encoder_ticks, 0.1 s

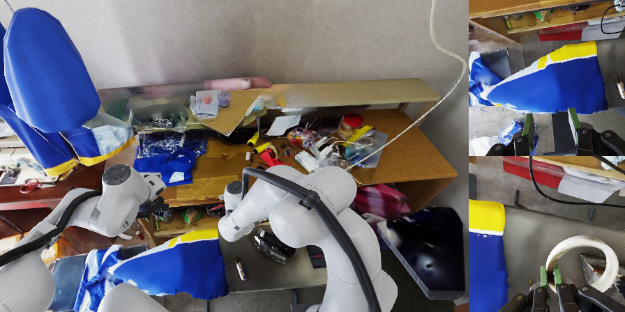R joints 37 26 -1 -136 2 162 15, 408 17 -6, 0 0 -100, 35 -94 0, 10. L joints -35 -55 43 -161 41 120 -21, 348 321 257, 17 0 -99, 1 -100 1, 48. Camera -101 41 1079, 67 -3 -75, -6 -100 -1
2465,2339,2034,501,2070,3886,2214,10,1655,1424,2539,218,2509,3410,1804,48

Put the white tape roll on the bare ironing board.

2490,2378,2039,503,2072,3925,2241,0,1655,1424,2539,218,2509,3410,1804,48
